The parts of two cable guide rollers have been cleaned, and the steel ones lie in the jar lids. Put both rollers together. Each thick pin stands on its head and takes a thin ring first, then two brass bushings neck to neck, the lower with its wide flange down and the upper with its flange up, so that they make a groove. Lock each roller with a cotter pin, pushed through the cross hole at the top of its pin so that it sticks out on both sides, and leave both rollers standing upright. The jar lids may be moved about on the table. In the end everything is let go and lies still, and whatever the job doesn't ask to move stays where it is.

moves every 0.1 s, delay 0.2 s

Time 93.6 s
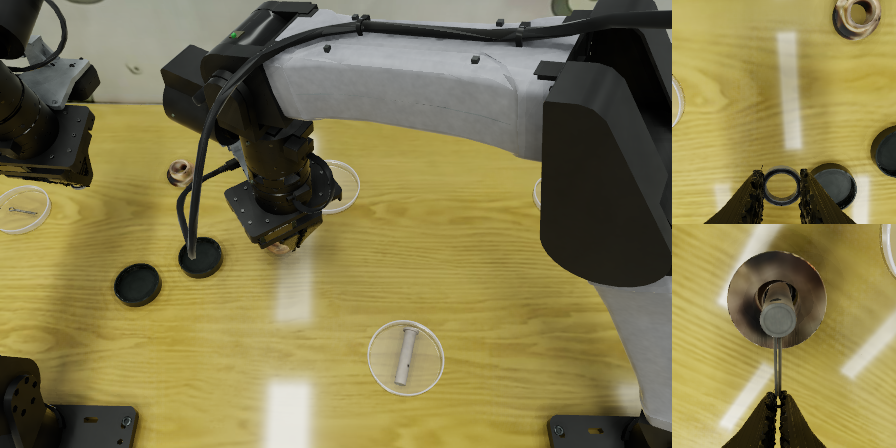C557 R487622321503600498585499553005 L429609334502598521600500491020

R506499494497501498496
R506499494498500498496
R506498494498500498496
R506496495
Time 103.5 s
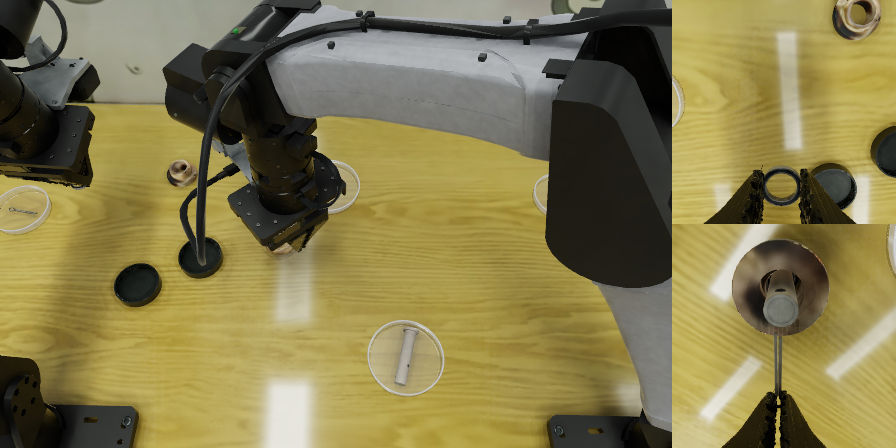C557 R488621320504600497579498561005 L429609334502598521600500491020

R497504504502488501496
R497505504502488501496
R497504504502491501496
R497505504502500501496
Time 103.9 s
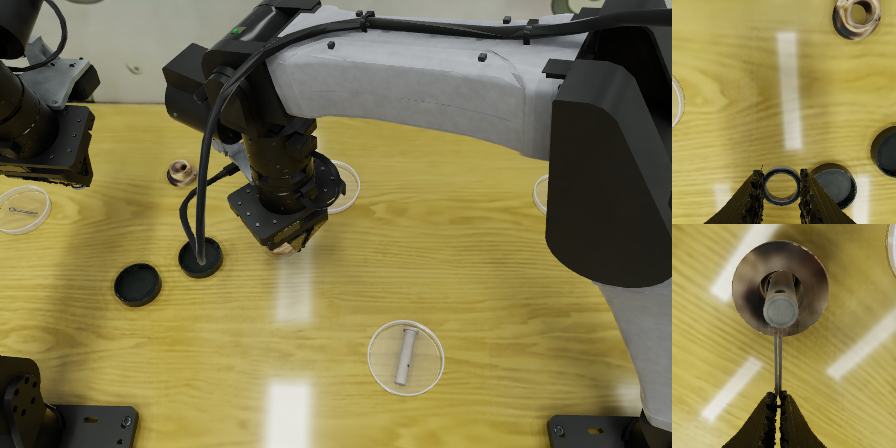C557 R488621320504600497576499565005 L429609334502598521600500491020

R498505504502508501496
R497505504502507501496
R498505504502504500496
R498505504
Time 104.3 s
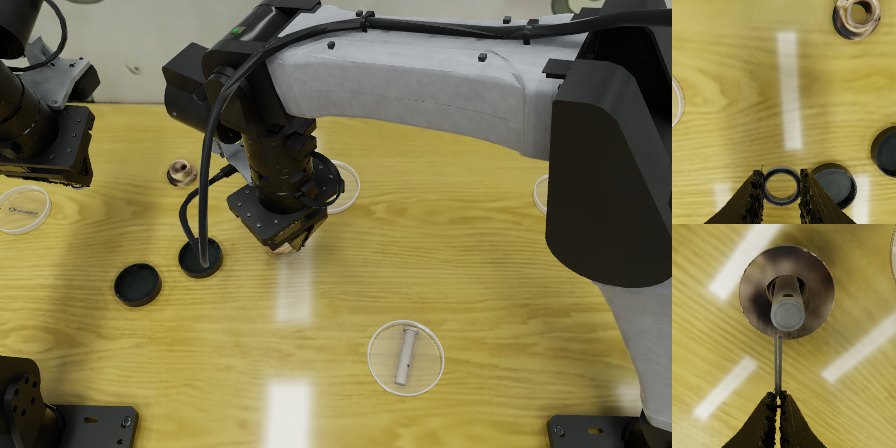C557 R488621320503600498576499564005 L429609334502598521600500491020

R498504504
R498504504
R498505504
R498505504
R498504504
R499504503
R499504503
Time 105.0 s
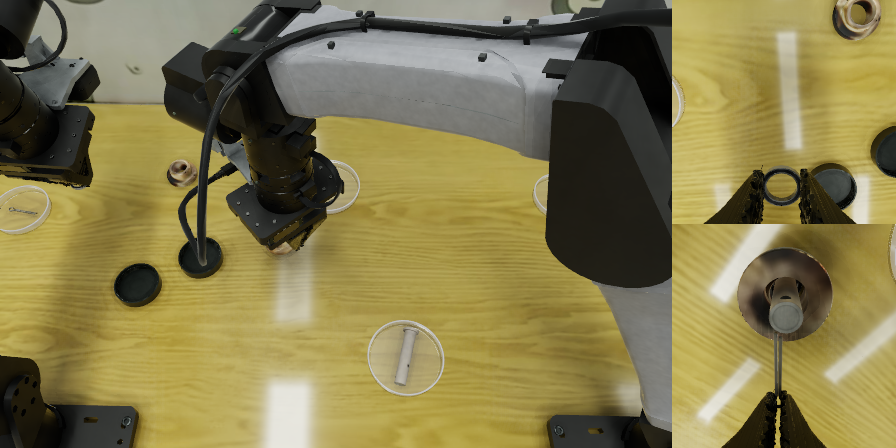C557 R487621321503600498577499564005 L429609334502598521600500491020

R499504502
R500504501
R501504501
R501504500
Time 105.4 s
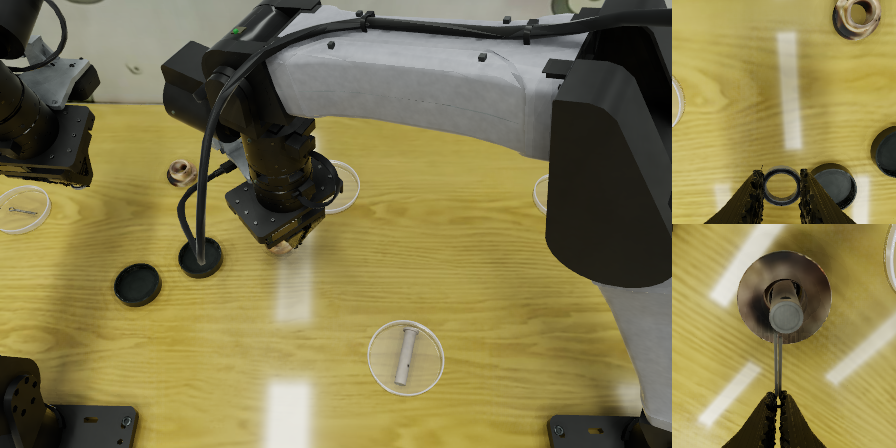C557 R487621321502600500578498563005 L429609334502598521600500491020

R501504499
R501504499
R501504499
R502504499
R501504499
R501504499
R504501496498504499496
R506498493497510498496
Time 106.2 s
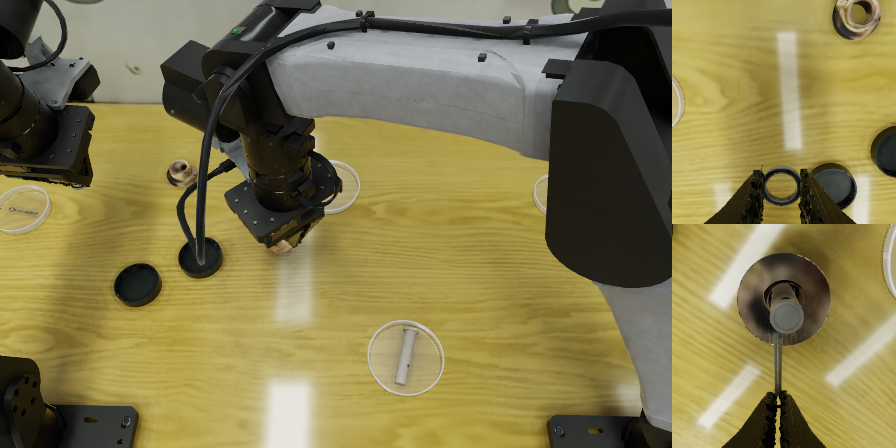C557 R487621322503600500578498563005 L429609334502598521600500491020

R506497493497509498496
R505497494497506498496
R505497494497503498496
R505496494497502499496
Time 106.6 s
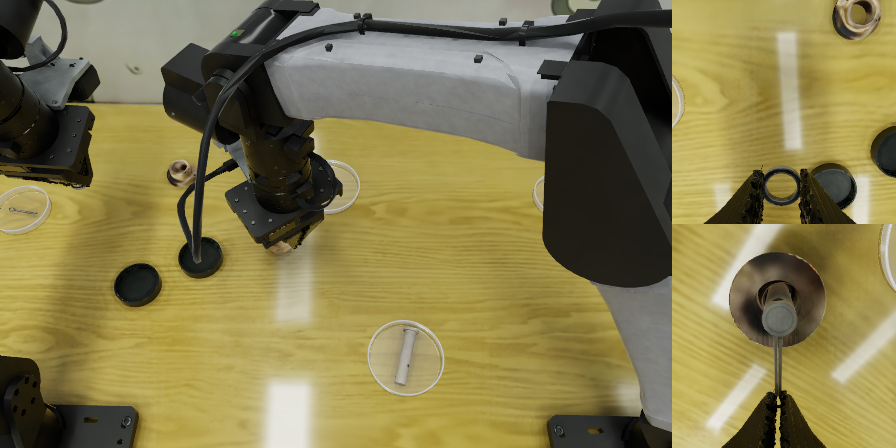C557 R487622322503600500582498558005 L429609334502598521600500491020

R504497495
R503497496498500499496
R502497497
R502498498499499500496
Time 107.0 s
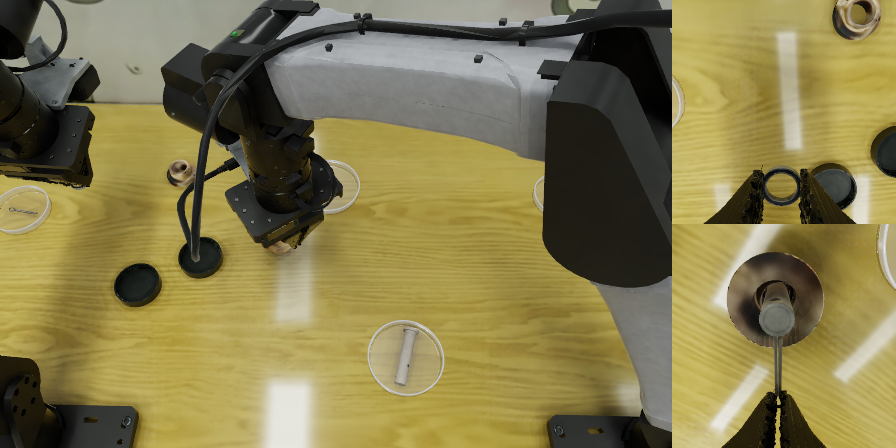C557 R487622322503600500582498557005 L429609334502598521600500491020

R502498498
R502498498
R502499498
R502500498
R502501498499499499496
R502502498
R502503497
R502504498498498498496
R502504498
R502504498
R502501498499503499496
R502499498499507499496
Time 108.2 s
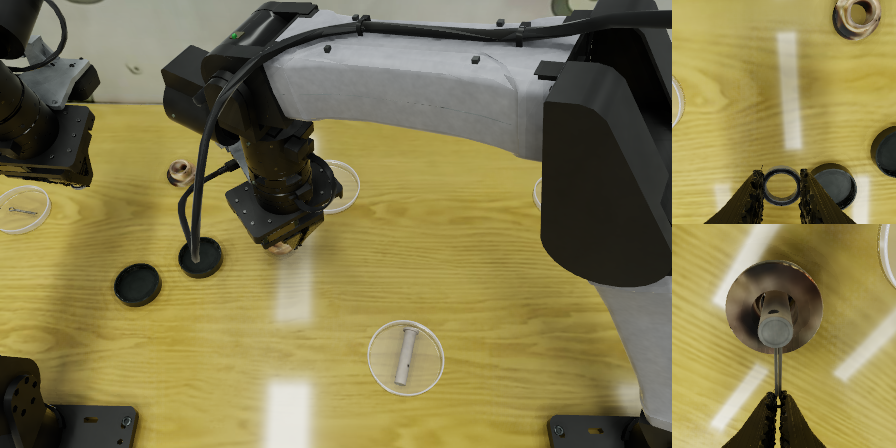C557 R487622322503600499582498557005 L429609334502598521600500491020

R501499498499507500496
R501499498499505499496
R501499498499495500496
R501499498499487500496
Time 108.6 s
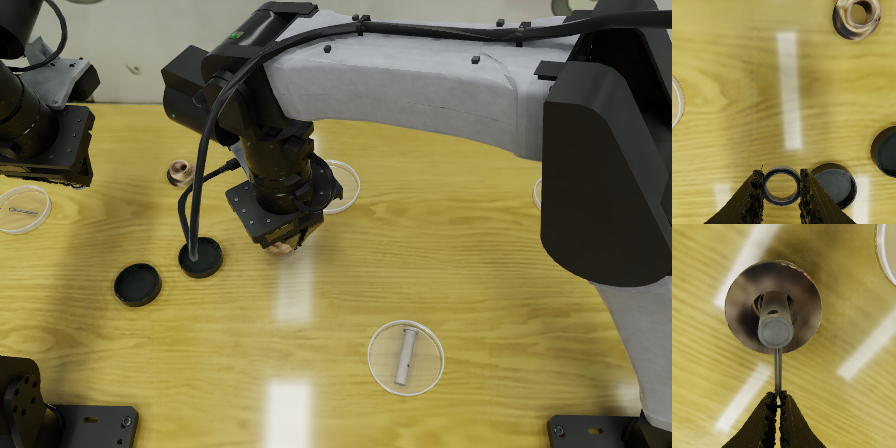C557 R487622321503600499584498554005 L429609334502598521600500491020

R501500499499487500496
R501500499499490500496
R501500499499499500496
R501500499500507500496
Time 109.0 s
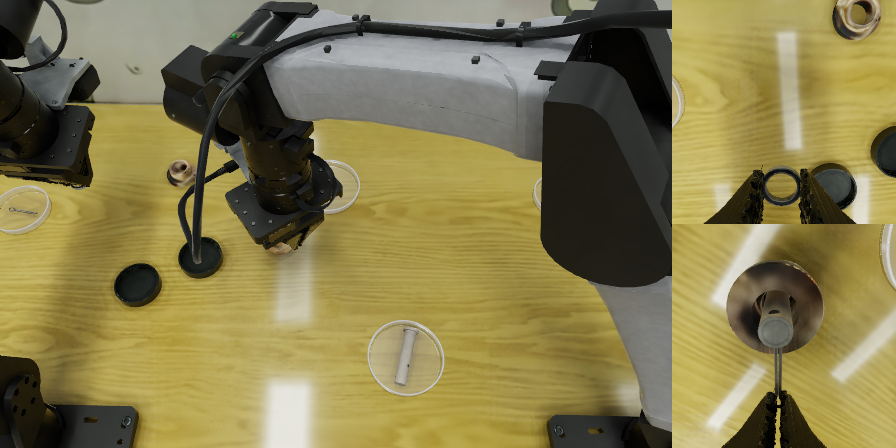C557 R487622322503600499580498560005 L429609334502598521600500491020

R501500499500505500496
R501500499500502500496
hold
hold
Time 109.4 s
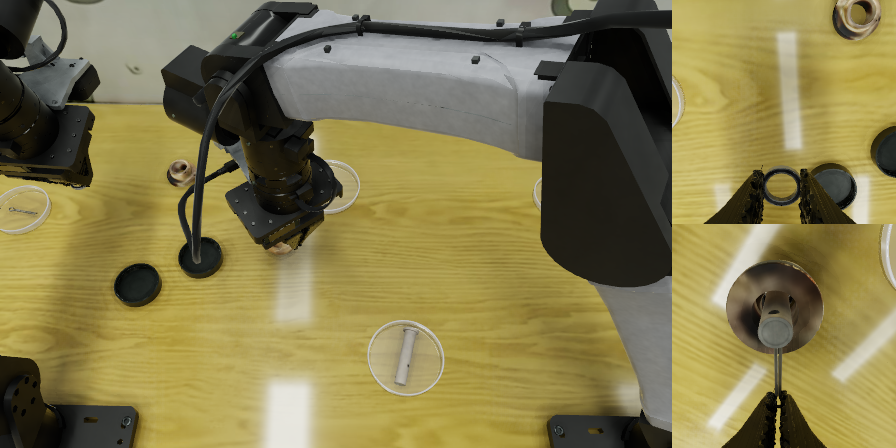C557 R487622322503600499582498558005 L429609334502598521600500491020

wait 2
R500502500
R499505501
R498504502
R498504502
R498504503
R497504503
R497501504
R497498504
R496498504
R496498505
R496499505
R497501505
R498501504
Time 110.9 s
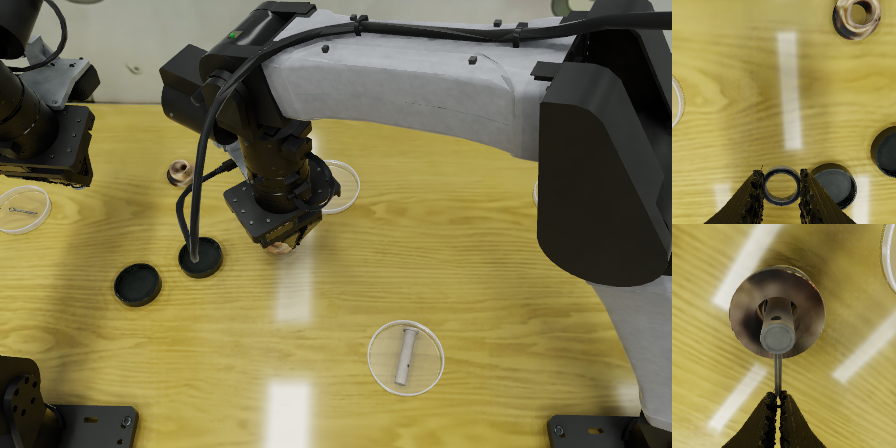C557 R486622322503600500582498558005 L429609334502598521600500491020

R499501503
R499501503
R499501503
R499501503
R499501503
R499501503
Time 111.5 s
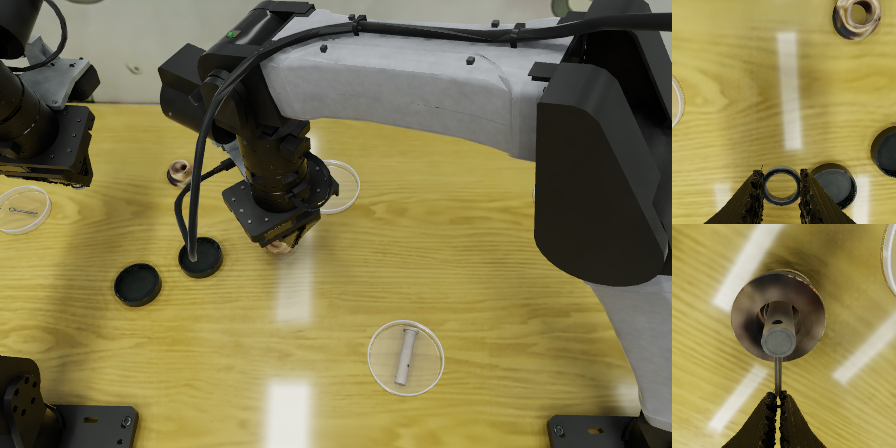C557 R486622322503600500582498558005 L429609334502598521600500491020

R500501502
R501501502
hold
hold
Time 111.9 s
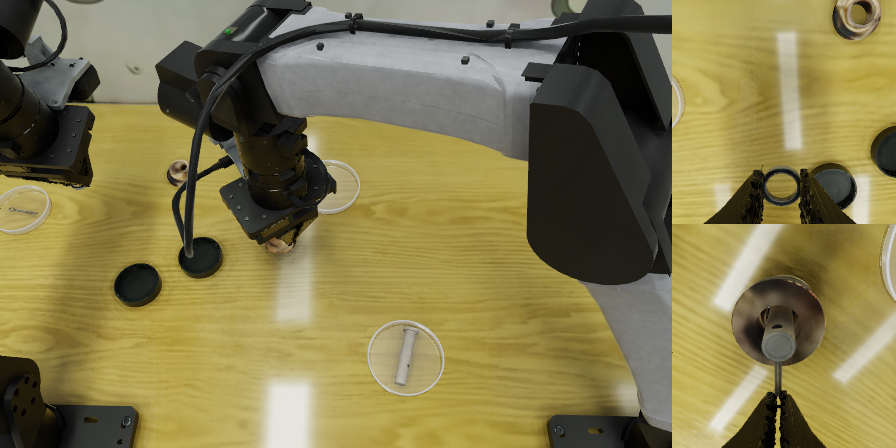C557 R485622323503600500582498558005 L429609334502598521600500491020

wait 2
R499503501
R499505501
R498505502
R498505503
R497505503
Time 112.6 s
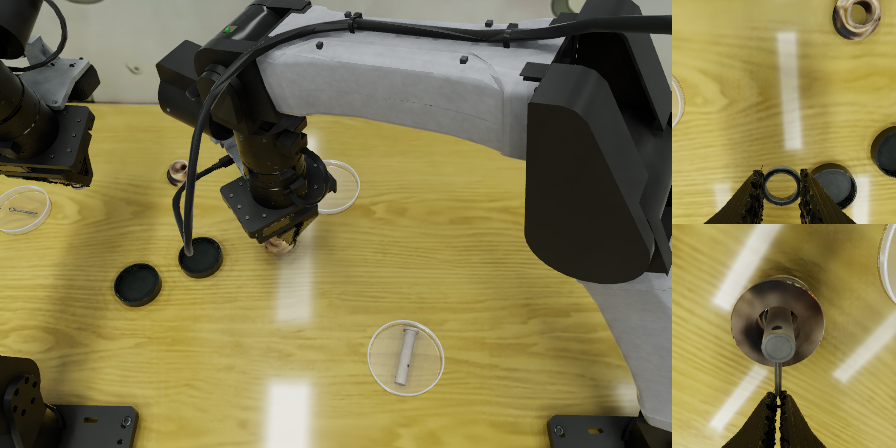C557 R486622323503600499582498557005 L429609334502598521600500491020

R498505503
R498503503
R498500503
R497500504
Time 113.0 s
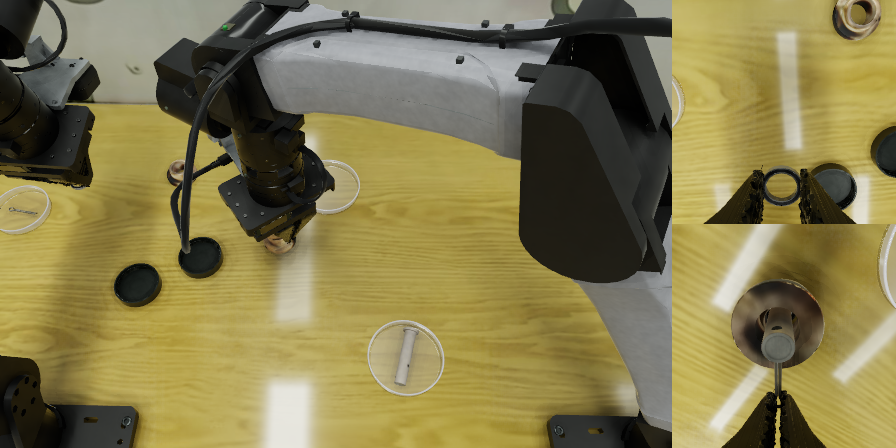C557 R485622324503600499582498557005 L429609334502598521600500491020

R497500504
R496503504
R496506504
R495505504
